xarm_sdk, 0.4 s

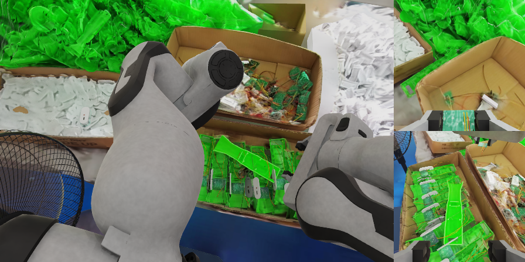R 549 -188 220, 37 43 -82, 89 -40 19, 57. L 761 62 187, 51 32 -80, 71 -68 18, 29. Camera 243 -9 859, 49 4 -87, 8 -100 0
right.set_servo_cartesian([548.8, -187.5, 220.2, 166.7, -32.3, 73.0])
right.set_gripper_position(623)
left.set_servo_cartesian([761.2, 62.3, 187.0, 167.2, -34.8, 53.9])
left.set_gripper_position(321)

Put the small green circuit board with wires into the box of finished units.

right.set_gripper_position(628)
left.set_servo_cartesian([663.7, 59.0, 182.4, 168.4, -33.6, 59.5])
left.set_gripper_position(286)
